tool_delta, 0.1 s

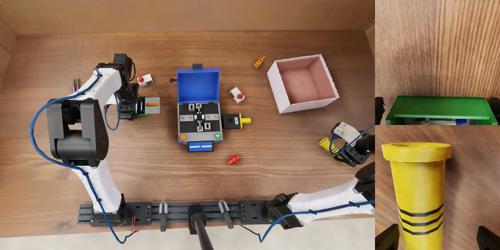R 567 754 144, 0 100 4, 73 -3 68, 69. L -216 771 320, -2 100 -3, -5 3 100, 95. Camera 787, 0 95 31, 100 0 0

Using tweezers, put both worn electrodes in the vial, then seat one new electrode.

R503488510504499500501 L496511453492497500501
